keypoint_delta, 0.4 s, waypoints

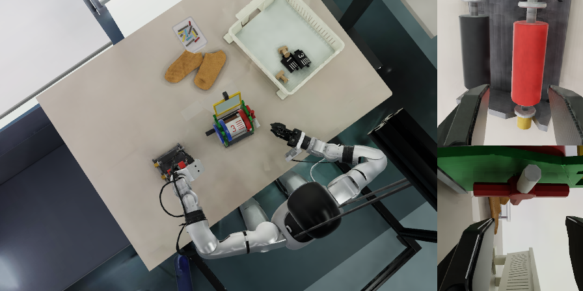R 195 1385 238, -92 2 39, -1 -100 3, 39. L -149 1385 93, -18 91 38, 49 41 -77, 35. Camera 1474, 0 99 13, 100 0 0

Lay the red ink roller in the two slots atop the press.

R500499501500506497500497498 L495530506502502494498498502
